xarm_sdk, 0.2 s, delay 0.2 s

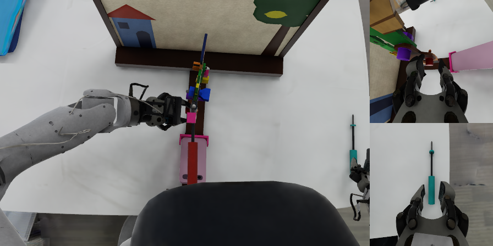R 258 -497 48, 71 -3 -70, -5 -100 0, 36. L 381 33 145, 10 -87 -49, -96 4 -28, 32. Camera 193 31 1072, 17 0 -99, 1 -100 0
right.set_servo_cartesian([258.0, -496.9, 48.2, 180.0, -45.6, -2.8])
right.set_gripper_position(254)
left.set_servo_cartesian([380.8, 32.6, 145.4, -150.4, -55.9, -117.6])
left.set_gripper_position(223)

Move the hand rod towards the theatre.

right.set_servo_cartesian([268.1, -496.0, 36.4, 180.0, -45.8, -2.6])
right.set_gripper_position(261)
left.set_servo_cartesian([380.8, 32.5, 145.5, -150.3, -56.0, -117.7])
left.set_gripper_position(227)
